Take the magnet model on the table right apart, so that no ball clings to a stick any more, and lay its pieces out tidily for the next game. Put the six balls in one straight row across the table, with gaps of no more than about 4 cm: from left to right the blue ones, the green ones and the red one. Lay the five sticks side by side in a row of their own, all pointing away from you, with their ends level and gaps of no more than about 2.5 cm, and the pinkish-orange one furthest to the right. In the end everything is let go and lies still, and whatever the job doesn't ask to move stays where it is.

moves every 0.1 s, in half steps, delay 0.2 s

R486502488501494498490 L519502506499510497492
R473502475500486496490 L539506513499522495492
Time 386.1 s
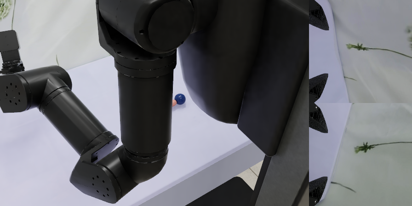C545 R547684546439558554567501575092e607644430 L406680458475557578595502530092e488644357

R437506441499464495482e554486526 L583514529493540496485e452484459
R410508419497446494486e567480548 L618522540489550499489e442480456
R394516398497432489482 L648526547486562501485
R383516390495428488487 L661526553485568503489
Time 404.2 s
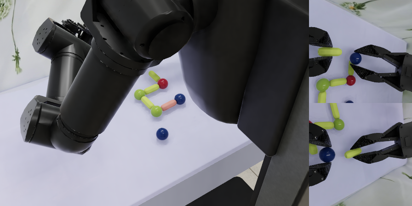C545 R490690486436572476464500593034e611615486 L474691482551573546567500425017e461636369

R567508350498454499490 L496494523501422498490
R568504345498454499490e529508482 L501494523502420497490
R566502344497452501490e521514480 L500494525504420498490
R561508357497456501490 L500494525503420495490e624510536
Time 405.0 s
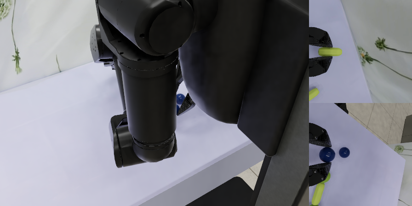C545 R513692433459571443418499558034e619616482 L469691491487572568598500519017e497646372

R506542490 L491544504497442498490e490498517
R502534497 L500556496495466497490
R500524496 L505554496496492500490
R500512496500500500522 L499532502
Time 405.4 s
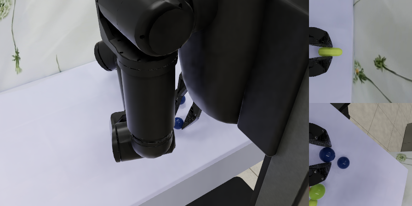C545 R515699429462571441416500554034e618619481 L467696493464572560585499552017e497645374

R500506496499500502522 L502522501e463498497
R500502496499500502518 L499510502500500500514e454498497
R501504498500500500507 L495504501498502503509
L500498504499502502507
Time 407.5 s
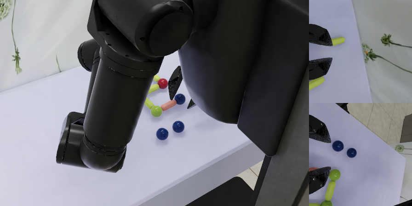C545 R517691445457571445422501562054e625611483 L479690484490572568599498517025e470640362

R504496530e508502493 L577500410500586504506
R502498513 L578500411501586503500
L575502416499582502500
L568504421499576502500
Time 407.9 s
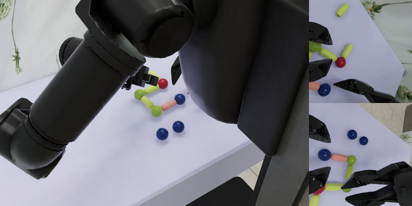C545 R518691458454572449426500567054e627609483 L496690466531572562590499457031e447625352

L549502447501552503500e481480505
L530504464499532502500e494494503
L518498485500514500500
L505498499
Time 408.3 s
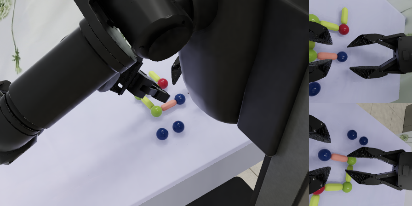C545 R518691458454572449426500567054e628609483 L508691453554573542562500421032e439616353

hold
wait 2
R498514496 L505512503
R494528494 L509526505
R493546492 L513542505
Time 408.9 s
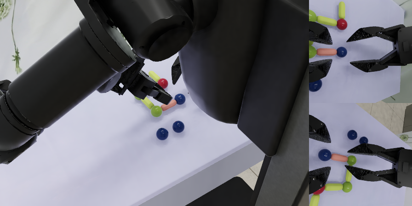C545 R519691458454572449426500567054e627609483 L509691452555573540559500419032e439617353

R493554492 L512552502
R497546494 L510544499
R499532497 L506532497
R498516499500502500481 L504514500499500497484
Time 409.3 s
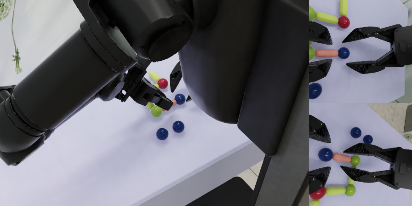C545 R518699457454572449426500567054e625613482 L510699453555573541559501419032e441620355

R498508499500502500481 L505506499499500497484
R498502499500500500473 L505500499501500498479
R498500499500500500482 L505500499500500500487
R498496499500500500489 L503500499500500500492
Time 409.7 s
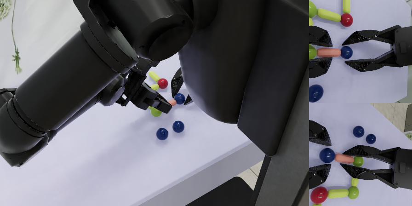C545 R518702457453572449426500568038e624614481 L510702453556573540559500419019e442621355

R498490499500500500490 L503500499500500500492
R497466498500500500490 L502498501500500500492
R496444500500500500490 L502498501
R495442501
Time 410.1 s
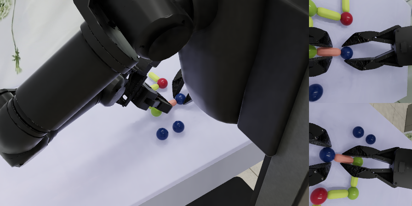C545 R518701456454573449426501568034e625614482 L511702453556573541559500419017e442621355

R497456505
R498476503
R496490502
hold
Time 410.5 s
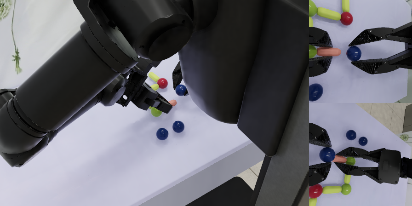C545 R518691456454572449426501568034e627610483 L511702453555573540559500419017e442621355

hold
hold
L502498501501500498514
L502498501501500498513
L500478500500500500510
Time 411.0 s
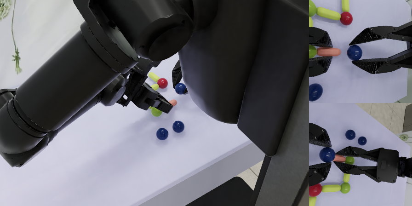C545 R517691456454573449426500568034e627610483 L511702453556573540559500419018e442621355

L499458497
R509500484499496502490 L494444499500504500500
R519500467499490502490 L485444498500508500500
R497502420500486500490 L459466488499528502500
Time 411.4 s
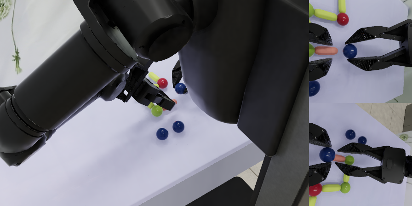C545 R517690456454572449426500567034e627610483 L512696452556572540558499419029e441619355

R468502383498484499490 L437488478500548504500
R424494355495482504490 L407508473499566511500
R402496361496486502490 L402510470499580511500
R394502375498488503490e386578462 L415508488500584512500
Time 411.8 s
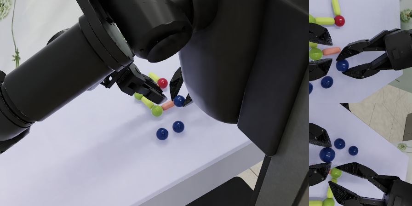C545 R514691440459573445420501561034e621615482 L504689449565573523534500406029e436613358

R401508391498490503490e391568454 L435506502501584510500
R436526427 L472504521502586508505e537530636
R462534453 L490506534502586508505e554524655
R487544483 L519502548504580505505
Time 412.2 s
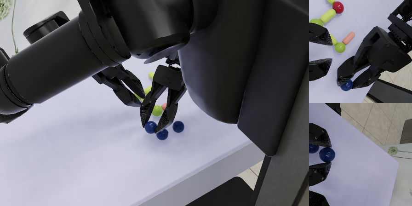C545 R495692417461571441416500554034e602628476 L490690444561577483472500404029e436613376

R496540491 L522502550505574507500
R501534498 L522502538501554505500
R501526498 L516502525501534503500e547474582
R500512496500498500522 L503502511499514502500e513472542
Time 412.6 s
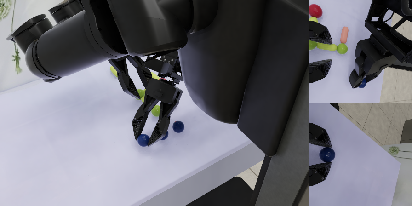C545 R492699414462571441416500554034e597631472 L493690452541580456426501433034e448615404

R499506497500498500522 L492504502500504504500
R499502497500498500518 L495504497
R500502500500500500508 L496502495
L495502497
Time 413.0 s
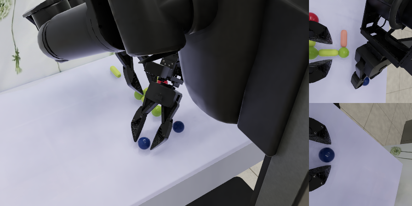C545 R492702413462571441416500554050e596632472 L495690455535581453419501441034e453612413

L495502497
L495502497
L495502497
L495502497
L497502498
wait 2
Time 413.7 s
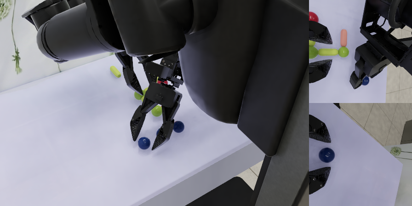C545 R492702413462571440416500554055e596632472 L494691454535581453419500441034e453612413

hold
R500478500
R500456500
R501440505
R504440514502502501500
R520464546502512501493
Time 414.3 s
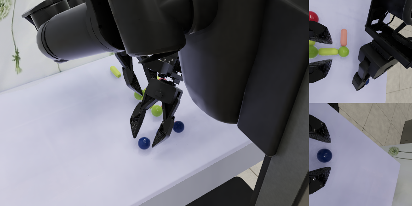C545 R492697413462571441416501554055e597631473 L494691454535581453419500441034e453612413

R536484571500520500493
R559504610501530498488
R567500625501536498491
R569502629502536497487
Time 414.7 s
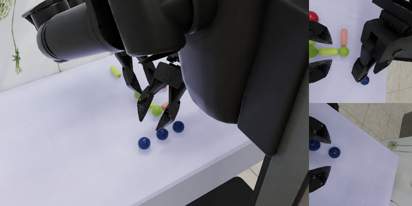C545 R497691424456571445422500562049e607627476 L494691454535581453419500441034e453612413

R563498616501532498491e592462488
R546498581501522498494e563474486
R532500553501516498500
R512496519499506502500
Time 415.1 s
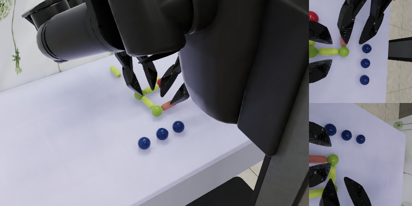C545 R509691448446572458438500579037e625620476 L494691454535581453419500441034e453612413

R506500506
hold
hold
hold
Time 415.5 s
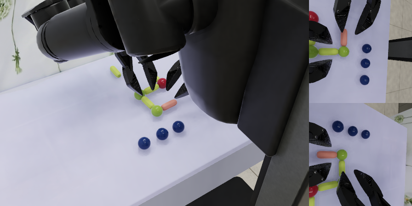C545 R511691453443572460442499581036e629618474 L494691454535581453419500441034e453612413

hold
R498514496 L502514497
R492528493500502500500 L504528493500498500500
R492548491 L509544492
R492558491 L510554490498498499500e524504518
R499548495 L509542492e521498519
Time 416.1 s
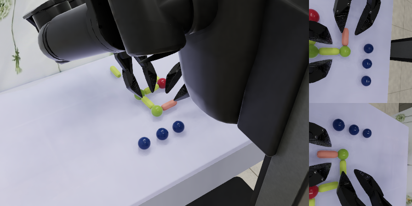C545 R511694452443572461442499582036e628619474 L494694454535581453420500440034e454613413

R500532496 L497528494
R498514499501500498481 L500512500500500500482
R498506499501500498481 L503506499500500500482
R497500498500500500477 L504502498500500500478
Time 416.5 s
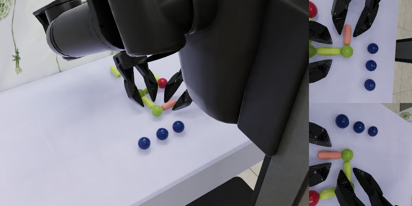C545 R510702452443572461443500582034e626622472 L495701453535581453420500439033e458613416

R497498498499500502486 L504500498501500498487
R499498502499500502492 L504500498499500497492
R504498505500500500492 L504500498499500497492e499490506
R515498513500500500492 L504502498500500500492e496490507
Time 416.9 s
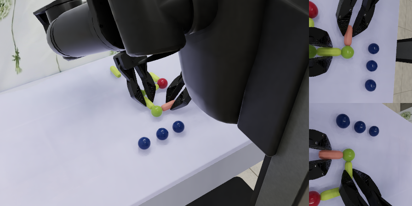C545 R510703451444572460443500582017e626622472 L495702453535581453421500439017e458613416

R523496520
R525498521
R522500517
R511500509
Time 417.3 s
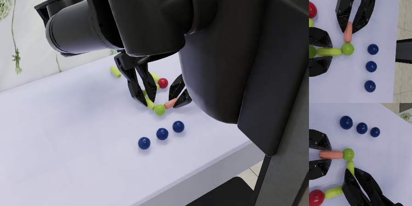C545 R513702454443572460443500582017e628620472 L496702453536581453420500439017e458612417

R505502503
hold
hold
L502498501500500500514
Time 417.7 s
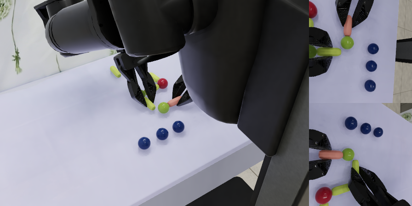C545 R515702455443572460443500582017e630619473 L495702453536581453420500439017e458612417

L502498501500500500513
L500476500500500500511
L500454500
L501442503501496498500
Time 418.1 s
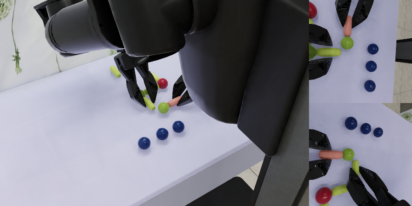C545 R515702455443572460443500582017e630619473 L496701453535581453421499439027e456611416

L505442503501492498500
L510464499498472496508
L521484496497452494508e440484440
L525496489497430494512e430490405
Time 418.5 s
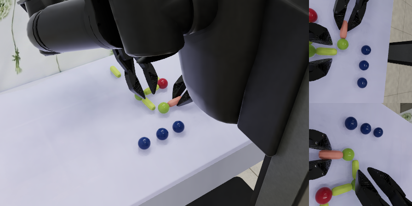C545 R515702455443572460443500582017e630619473 L496692453538581455425499434030e447607411

L529498482495420493508
L535496479495414488510
L537496480498414487507
L532502479499422490509
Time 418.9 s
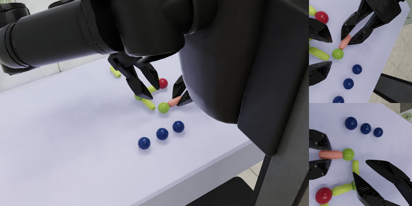C545 R515702455443572460443500582017e630619473 L501691453560578480468500405042e435605393

L531508478499428490506
L525520484499452493500e506520430
L516530484499474495500e513526457
L508534498500488496500
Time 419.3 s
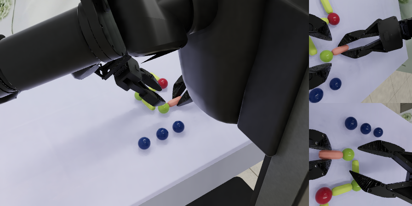C545 R515702455443572460443500582017e630619473 L506693451566574515522500402051e430606372

L504538498
L501530503
L505522499
L504512500500500500483
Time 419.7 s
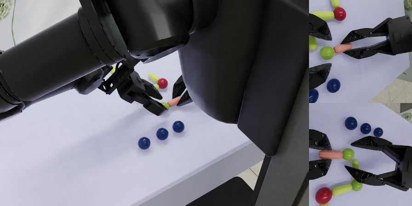C545 R515702455443572460443500582017e630619473 L507700450566572521530500405052e432610368

L505504499500500500483
L504500500500500500486
L503500499500500500495
hold
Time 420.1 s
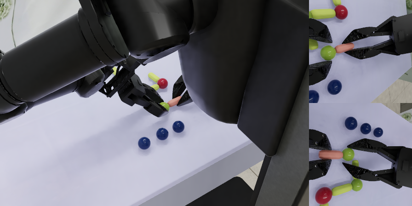C545 R515702455443572460443500582017e630619473 L508702450566572521530500405038e433611368

hold
hold
L502500501500500500487
L502500501500500500487
R502494501 L500494500500500500490
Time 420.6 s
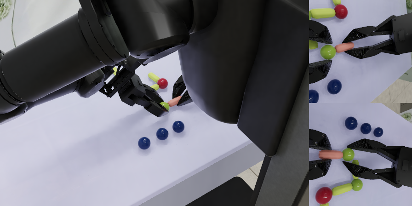C545 R515702455443572460443500582017e630619473 L508702450566573520530500405035e433611368

R503488502 L497490498500500500490
R509464508 L490466494501500498490
R514444515 L483446490
R514446520 L479448493
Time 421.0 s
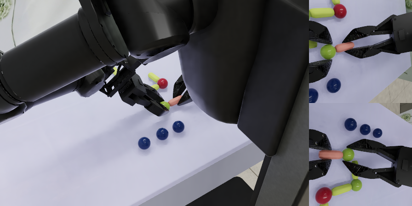C545 R516700455443572460443501582017e631618473 L508700449566572520530500404034e432610368

R506454513 L488454498
R503474506 L495474501
R501490507 L496490502
R500500504
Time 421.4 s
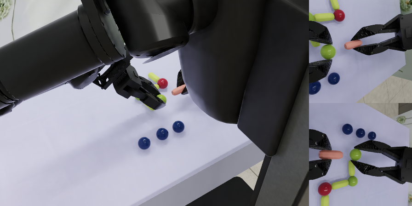C545 R518691457443572460443501582017e634613475 L505691447566572521530500405034e430605364

R500500504
R500500504
R500500504
R500500504
R500500504
R500500504
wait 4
R493500512500510500490 L514500496500502500490
R487500523500520500490 L527500490500504500490
R473498544500544500490 L564500477500512500490
